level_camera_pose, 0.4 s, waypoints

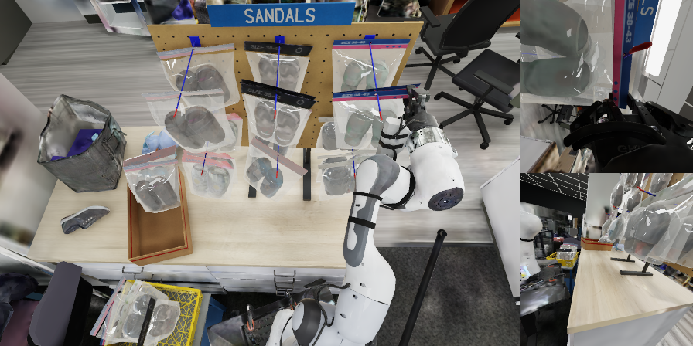R 368 650 602, 6 14 99, -5 -99 14, 35. Camera 1447, -6 87 49, 100 6 0
R592662401506514599495401514035

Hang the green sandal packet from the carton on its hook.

R593663402506515599496401516059
